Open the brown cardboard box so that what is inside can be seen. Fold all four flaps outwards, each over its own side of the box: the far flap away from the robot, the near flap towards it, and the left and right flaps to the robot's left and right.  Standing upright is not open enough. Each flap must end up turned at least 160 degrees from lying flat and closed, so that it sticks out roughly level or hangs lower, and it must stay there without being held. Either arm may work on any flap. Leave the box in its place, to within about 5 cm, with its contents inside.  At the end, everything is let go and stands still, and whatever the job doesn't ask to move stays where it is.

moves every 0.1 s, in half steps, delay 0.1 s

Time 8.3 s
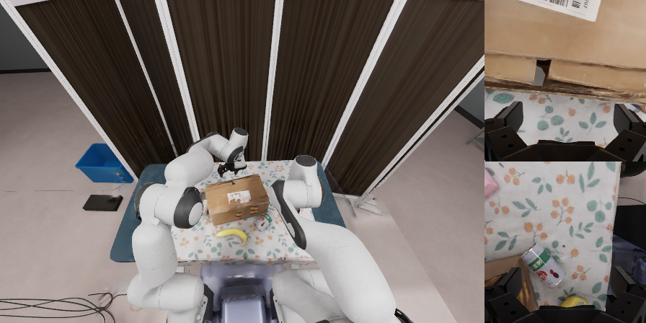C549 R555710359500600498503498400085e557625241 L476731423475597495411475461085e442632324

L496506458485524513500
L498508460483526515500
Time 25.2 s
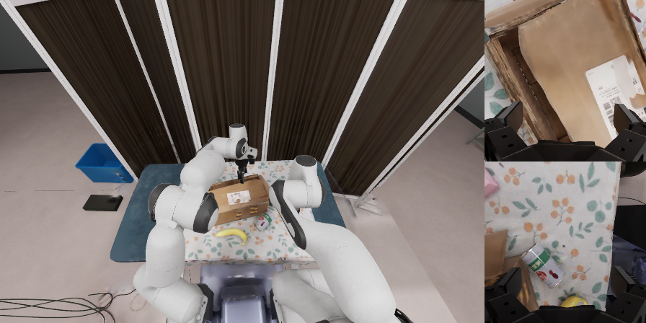C549 R555710359500600498503498400085e557625241 L498728416509597477480479404085e453634322

L403498450475464511500
L407498451475466511500
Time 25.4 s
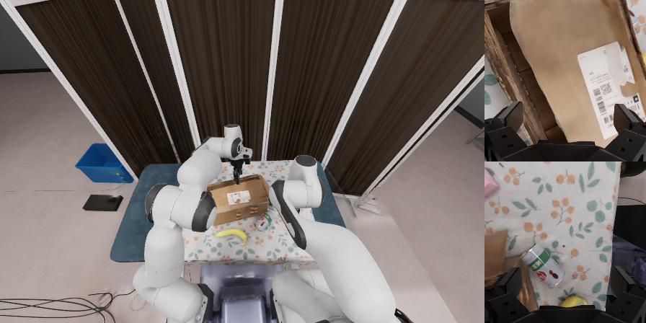C549 R555710359500600498503498400085e557625241 L491729414509596472487473404085e451633322

L413500453477468511500
L422500458479470511500
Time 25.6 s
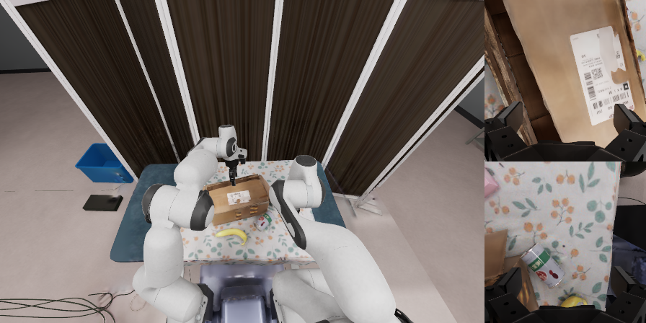C549 R555710359500600498503498400085e557625241 L485730412509594467494467406085e449633322

L434500460481474511500
L444498463485476509500
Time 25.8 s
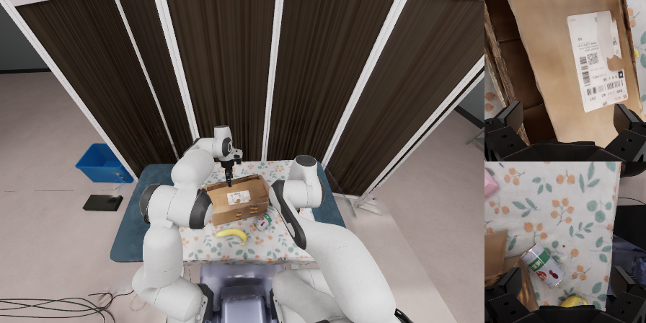C549 R555710359500600498503498400085e557625241 L479731410510592463500463407085e448633323

L454496467487478509500
L464494472490482507500
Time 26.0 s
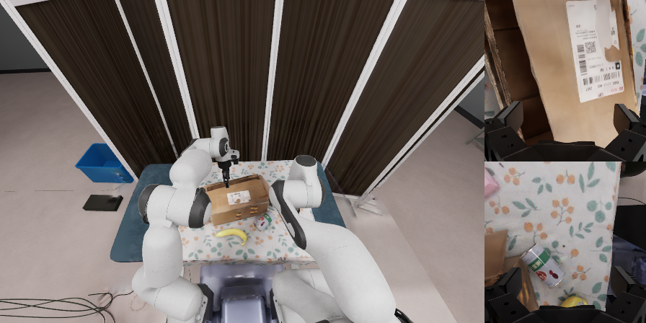C549 R555710359500600498503498400085e557625241 L476731409510591461504460408085e447633323

L470494472488482507500
L473496474487480509500
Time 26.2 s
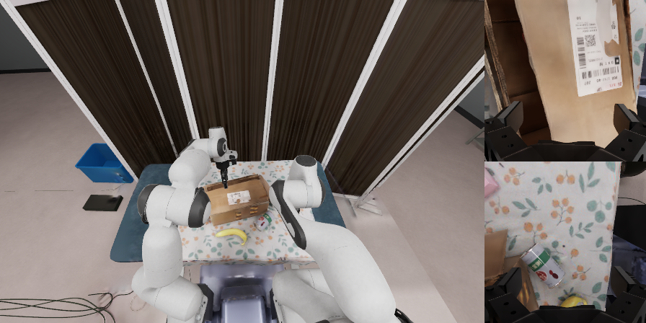C549 R555710359500600498503498400085e557625241 L474732408511591459506458409085e446633323

L473500476485478509500
L473504478485478509500
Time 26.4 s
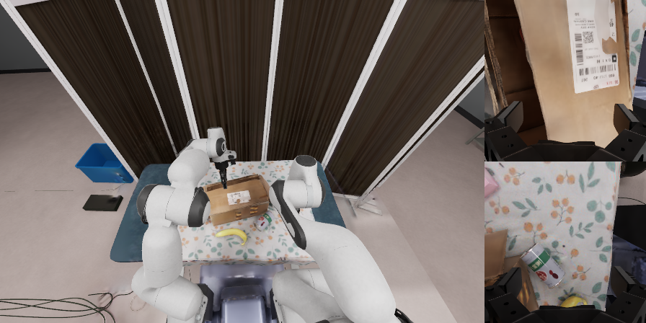C549 R555710359500600498503498400085e557625241 L473732407512590457509456411085e446633323

L473508480485478509500
L475510485485480511500
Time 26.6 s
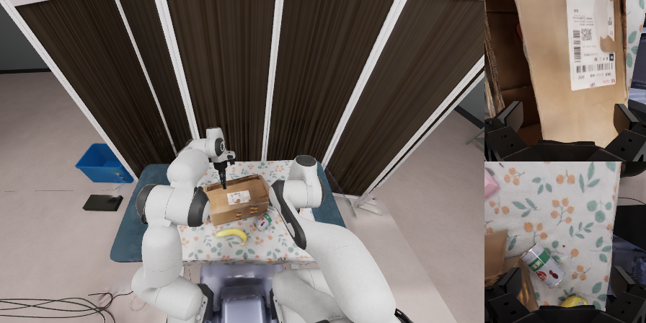C549 R555710359500600498503498400085e557625241 L471732406513589456512454412085e446633324

L481508489487484509500
L486506491491488510500
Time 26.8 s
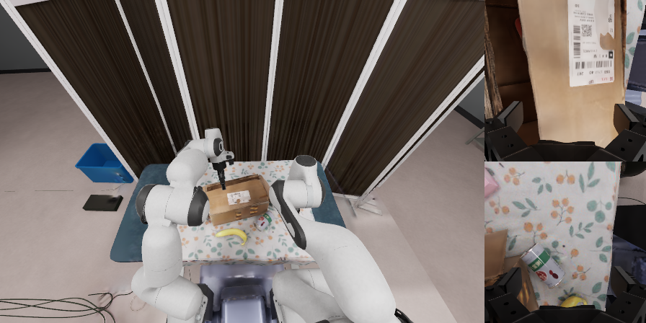C549 R555710359500600498503498400085e557625241 L470732405514588454515452414085e445633324

L490504495494490508500
L490500495494492508500
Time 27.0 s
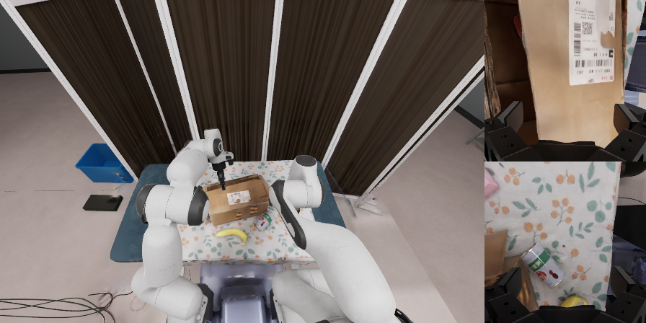C549 R555710359500600498503498400085e557625241 L470733405514587453516451414085e445633324

L490500495494492508500
L490500497496494508500
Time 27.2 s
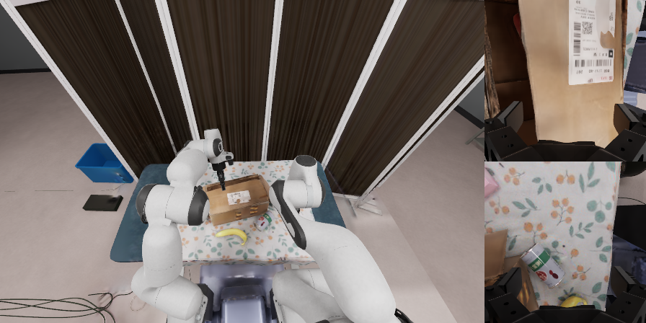C549 R555710359500600498503498400085e557625241 L470733404514587452518451415085e445633324

L494500502498496506500
L498500504
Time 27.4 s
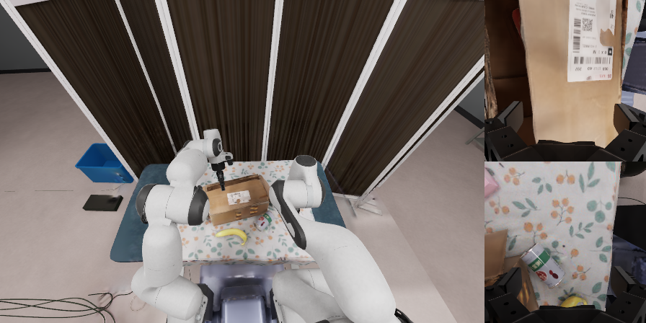C549 R555710359500600498503498400085e557625241 L469733404514586452520450416085e445633325

hold
hold
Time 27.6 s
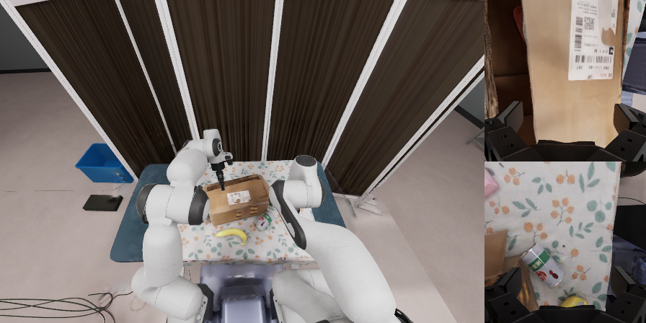C549 R555710359500600498503498400085e557625241 L469733404513586451522450416085e446634325

hold
hold
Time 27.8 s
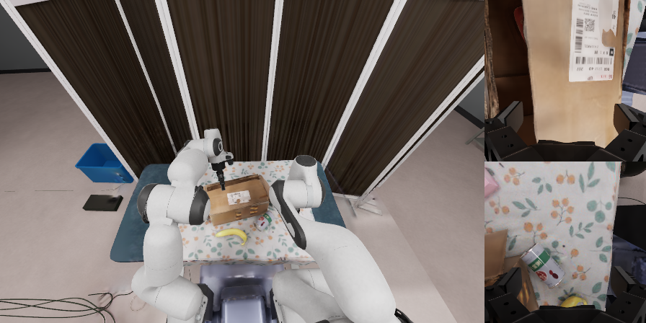C549 R555710359500600498503498400085e557625241 L469733404513586451522450416085e446634325

hold
L496500500
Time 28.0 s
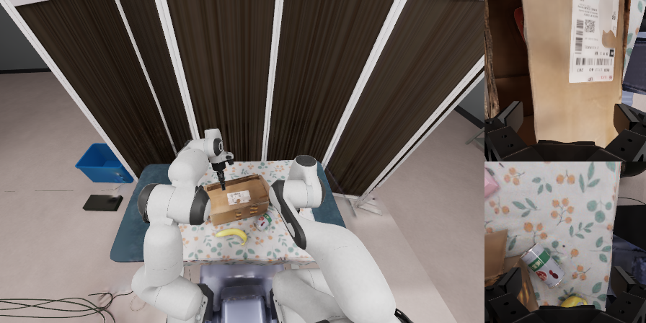C549 R555710359500600498503498400085e557625241 L469733404513586451522450416085e446634325

L496500500
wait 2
L498518496
L498534492500506500500
L499550486
L501560482
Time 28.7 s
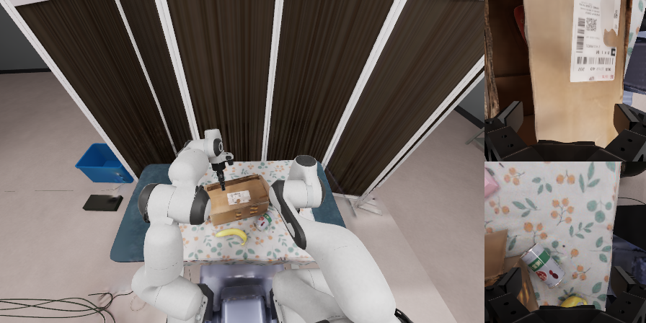C549 R555710359500600498503498400085e557625241 L469734404512586451522449417085e446634326

L503562478504504498500
L505558474504504498500
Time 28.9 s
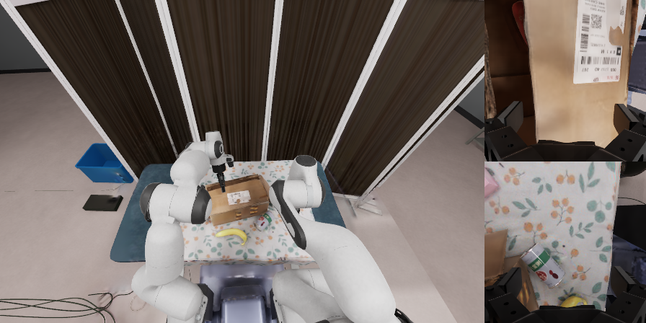C549 R555710359500600498503498400085e557625241 L469738403512586450522448417085e447635327

L508544468504504496500
L510532467506504496500
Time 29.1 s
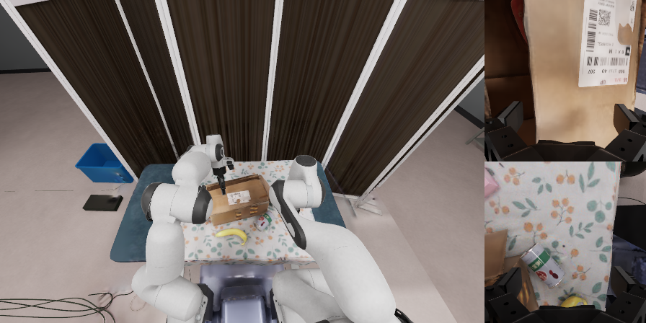C549 R555710359500600498503498400085e557625241 L469742402511585449523448418085e447636327

L510520467506504494500
L512512465506504494500
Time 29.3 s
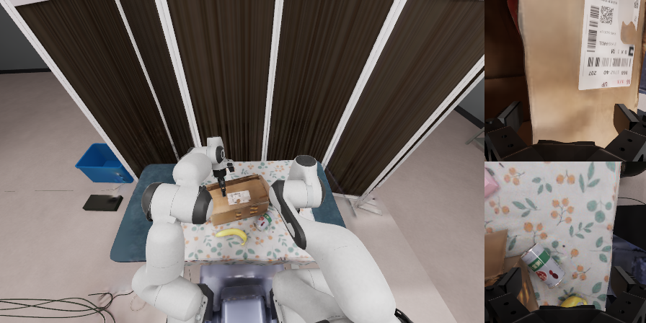C549 R555710359500600498503498400085e557625241 L469744400511586449523448417085e448635326

L512504461506504494500
L512494463506504494500
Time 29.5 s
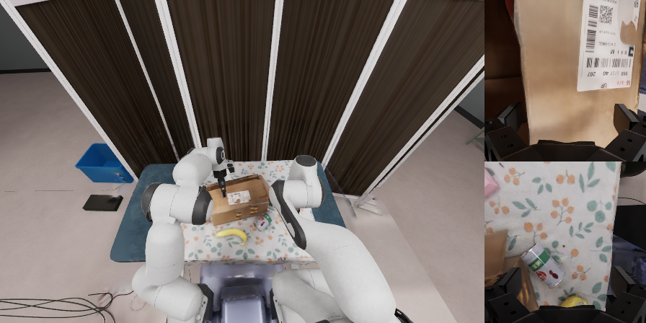C549 R555710359500600498503498400085e557625241 L469745399511585449523448418085e448635326

L508478468506504494500
L505466476506502494500
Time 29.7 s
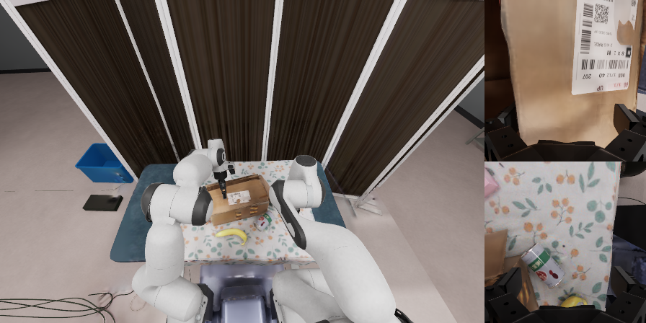C549 R555710359500600498503498400085e557625241 L470745397510585449522448418085e448635325

L503446478506502494500
L503432474506502496500
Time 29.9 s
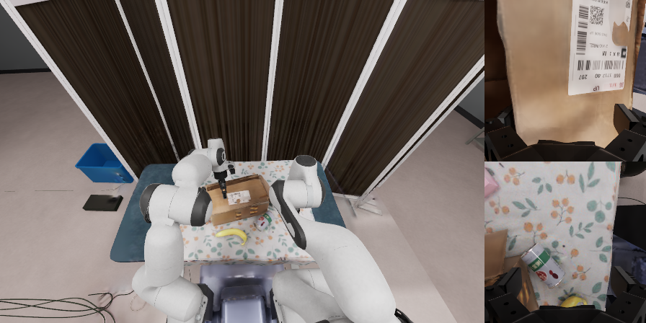C549 R555710359500600498503498400085e557625241 L470743397511586449522448417085e447634324

L504414462
L505402454
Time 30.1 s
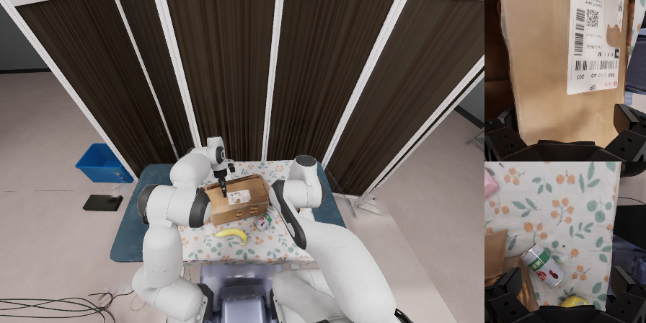C549 R555710359500600498503498400085e557625241 L471738397512586450521449417085e446632322

L508396436
L510394422
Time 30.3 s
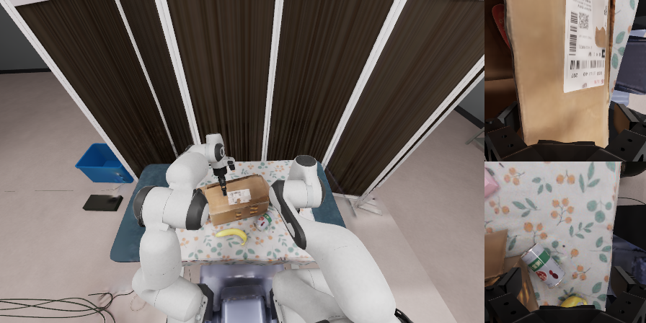C549 R555710359500600498503498400085e557625241 L472733396513586450520449417085e445630319

L512400401
L513408385
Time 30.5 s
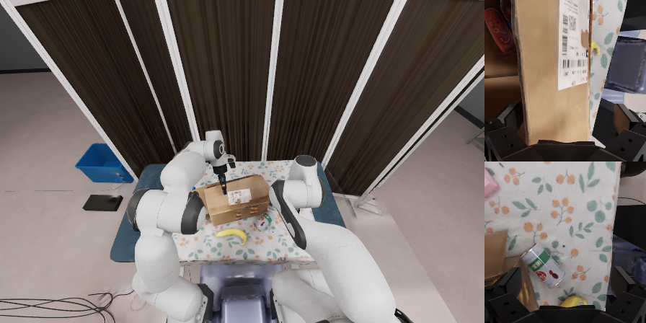C549 R555710359500600498503498400085e557625241 L473725392513586450520449417085e444627315

L509428376
L505446374
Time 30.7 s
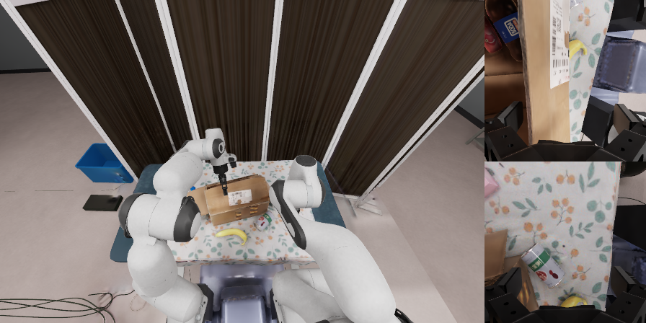C549 R555710359500600498503498400085e557625241 L475718386513586450520448417085e441624308

L498466390
L494482387
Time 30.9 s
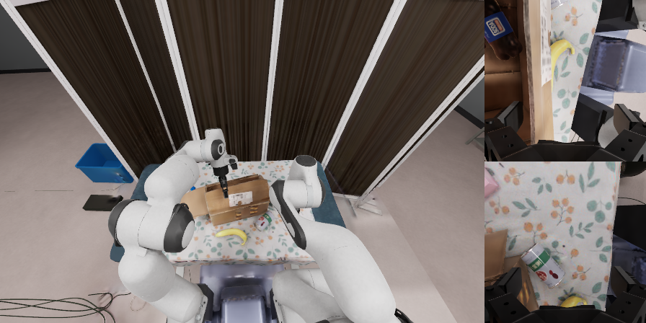C549 R555710359500600498503498400085e557625241 L476713379513586450520448417085e439621302

L493492385
L492498399
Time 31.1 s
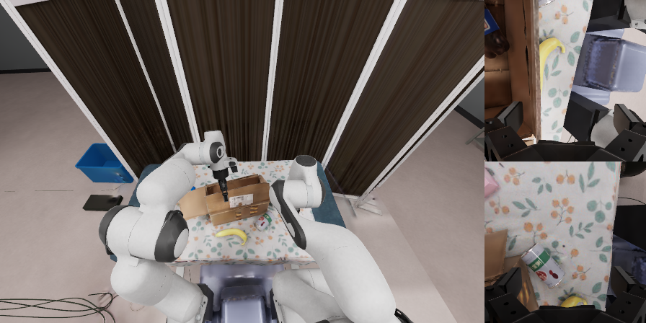C549 R555710359500600498503498400085e557625241 L476711373513585449520448417085e437619296

L490506397506502502500
L490514393508502502500
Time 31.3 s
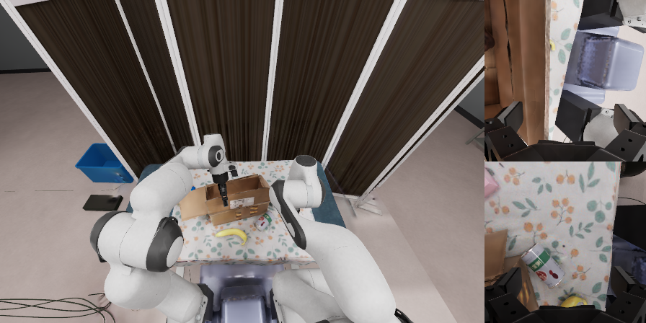C549 R555710359500600498503498400085e557625241 L476711366513585448520447418085e435618292

L491516415510500503500
L491526417510500503500
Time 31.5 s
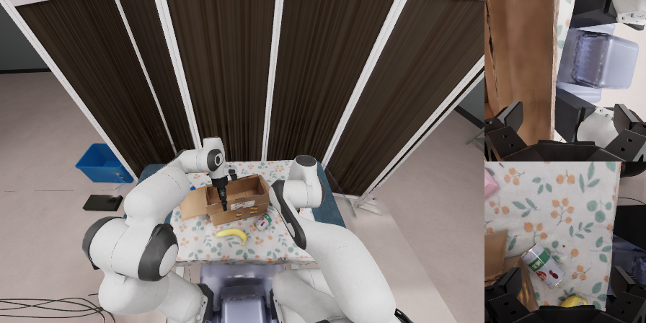C549 R555710359500600498503498400085e557625241 L476711360513584447519446418085e433617287

L491532415512500503500
L491538415510500503500
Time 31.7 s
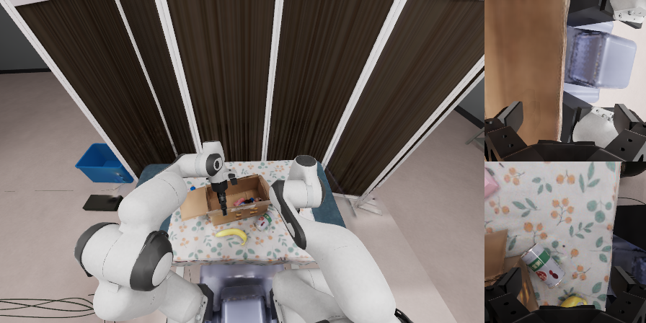C549 R555710359500600498503498400085e557625241 L476712356513584447520446418085e431617283

L493542415510500503500
L472528428518504503500
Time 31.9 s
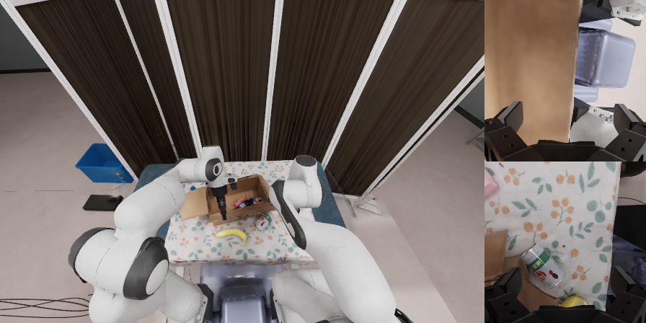C549 R555710359500600498503498400085e557625241 L475714351512584447520446418085e429617280

L455516441528506502500
L428502468536510504500
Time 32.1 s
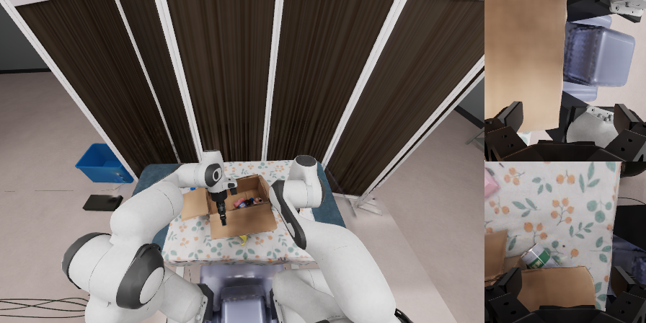C549 R555710359500600498503498400085e557625241 L474716346511584448519447418085e428617276

L411494487540512502500
L412494499536512500500
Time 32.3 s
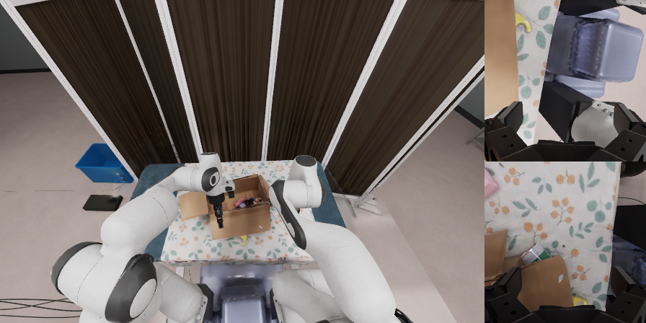C549 R555710359500600498503498400085e557625241 L470716345508588453518452414085e425617271

L407498509536514500500
L405502517536516500500
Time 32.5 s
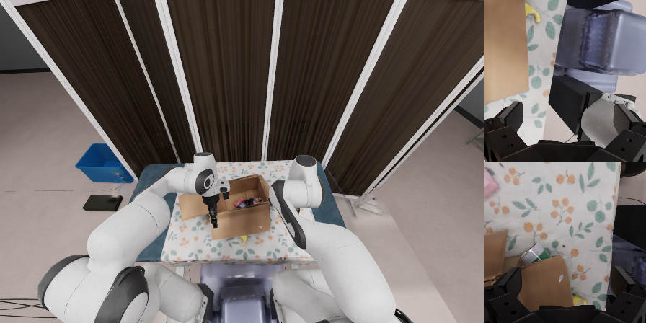C549 R555710359500600498503498400085e557625241 L464714346507591459517459411085e422618265

L415506517534516500500
L415506519534516500500
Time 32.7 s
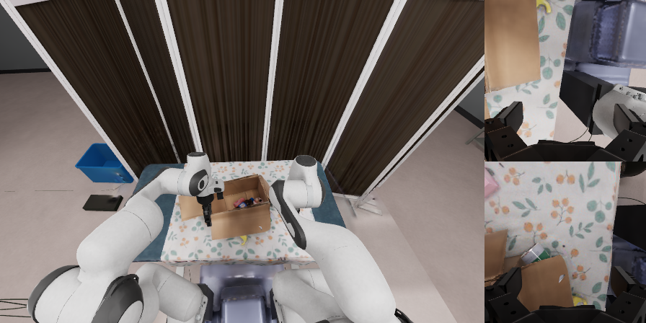C549 R555710359500600498503498400085e557625241 L457713348505594465515465408085e420619260

L413504523536516502500
L421504520532516502500
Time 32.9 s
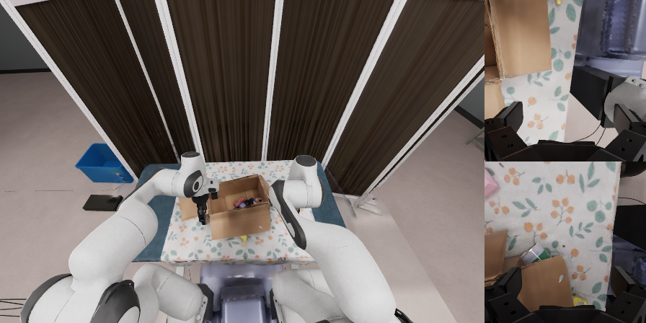C549 R555710359500600498503498400085e557625241 L451713351504596471512471405085e419620257

L425502518532516502500
L431502516530516502500
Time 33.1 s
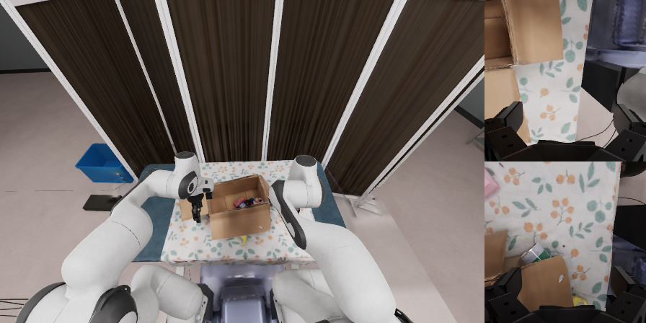C549 R555710359500600498503498400085e557625241 L446712353502597477510477403085e418621254

L437504514528516502500
L445506511526514501500
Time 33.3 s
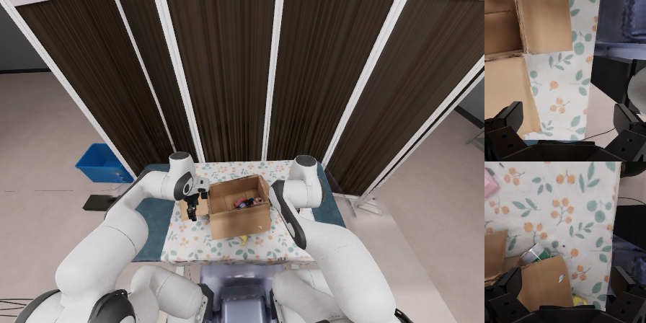C549 R555710359500600498503498400085e557625241 L441711355501598482508482402085e418622252

L460508506522512501500
L468508502520510501500
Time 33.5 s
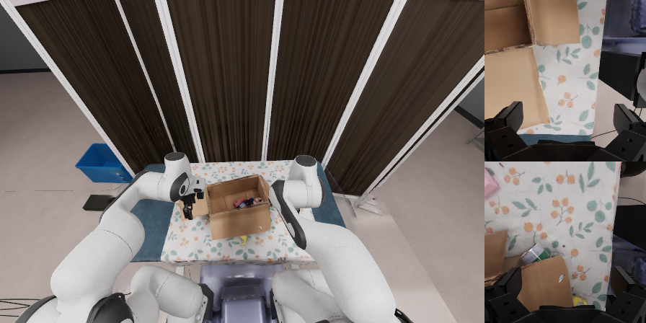C549 R555710359500600498503498400085e557625241 L437711357500599486506486401085e417623250

L472508500518510501500
L474508501518510501500
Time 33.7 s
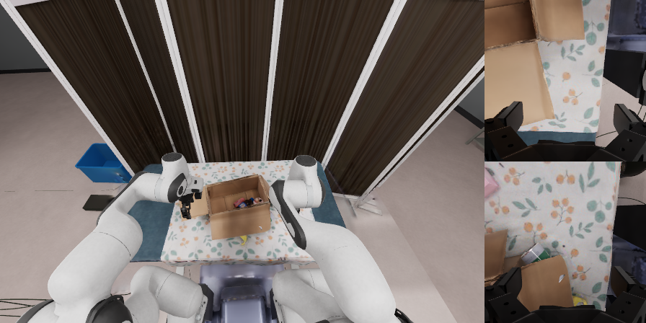C549 R555710359500600498503498400085e557625241 L435711358500599488505488401085e417623249

L474508501516510501500
L474508499516510501500
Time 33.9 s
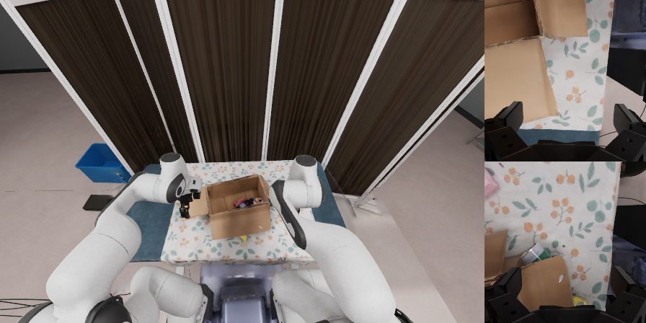C549 R555710359500600498503498400085e557625241 L434711359500599490504490401085e417623249

L474506499516510501500
L476506499516510501500
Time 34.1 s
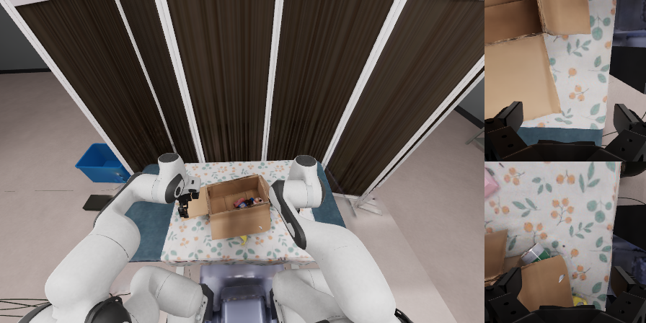C549 R555710359500600498503498400085e557625241 L432711360500600491503491400085e417623248

L482508495514508501500
L488508491514508503500
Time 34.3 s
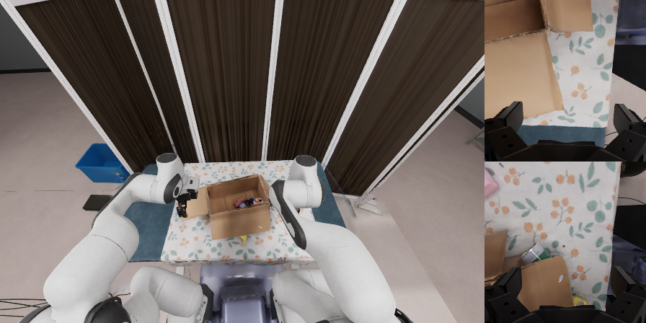C549 R555710359500600498503498400085e557625241 L431710360500600492503492400085e417624248

L493510490512508503500
L495510490512508503500
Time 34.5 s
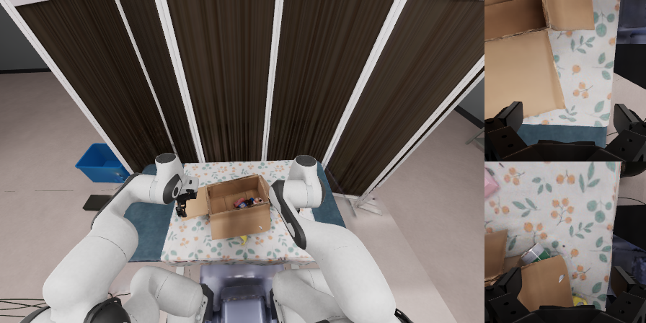C549 R555710359500600498503498400085e557625241 L430710361500600493503493400085e417624248

L495508490510508501500
L495508490510508501500
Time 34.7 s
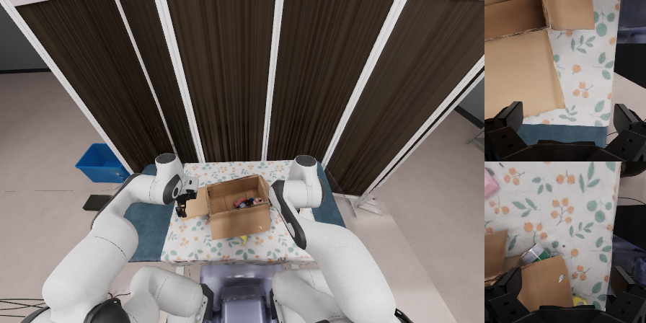C549 R555710359500600498503498400085e557625241 L430711361500600494502494400085e417624247

L495508488510506501500
L497506488506504500500
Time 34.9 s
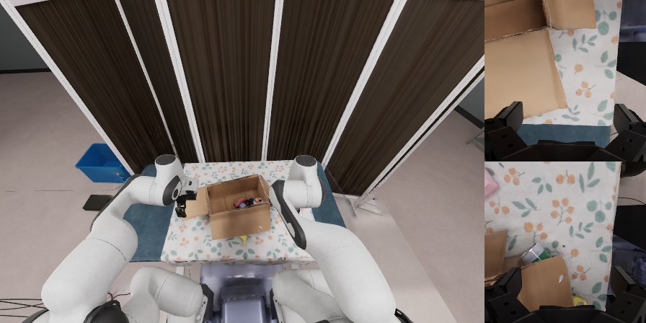C549 R555710359500600498503498400085e557625241 L430711360499600496500496400085e416624246

L498502492
hold
